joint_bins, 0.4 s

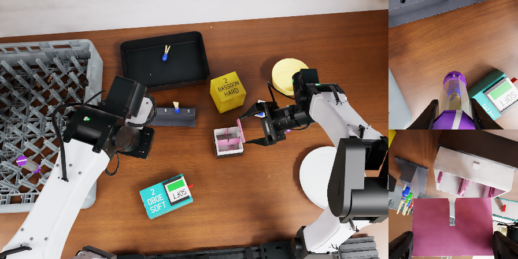R joints -5 104 66 -53 -51 69, 321 -142 109, 5 78 -62, -95 -16 -28, 64. L joints -23 83 79 -71 -2 -3, 277 131 207, 25 -8 -97, -34 -94 -1, 26. Camera 21 11 915, 36 -2 -93, -8 -100 -1

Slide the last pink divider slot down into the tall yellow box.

136 133 125 132 123 158 158 128 128 128 128 128 128 0
